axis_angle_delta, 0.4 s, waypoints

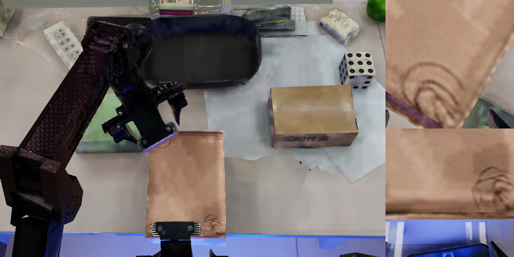R 137 29 97, 63 -14 -77, -12 -99 8, 81. L 389 58 89, -23 -25 -94, -33 93 -17, 83. Camera 1 0 851, 45 -1 -89, -11 -99 -4

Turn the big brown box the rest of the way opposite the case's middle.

right position: -0.7 -1.8 4.4; rotation: -0.25 0.19 0.95 24.2; gripper: 8.8
left position: -1.2 3.5 4.4; rotation: -0.39 -0.03 0.92 30.9; gripper: 7.6
